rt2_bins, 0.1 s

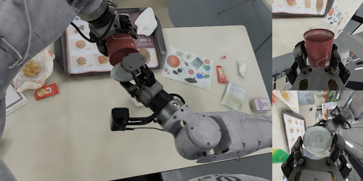R 397 112 301, 77 60 -19, 25 -1 97, 98. L 492 108 265, -11 -50 -86, 23 -85 47, 79. Camera 181 200 838, 27 -20 -94, -10 -98 18

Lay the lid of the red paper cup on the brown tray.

0 126 128 129 128 128 128 136 128 128 128 128 128 128 173
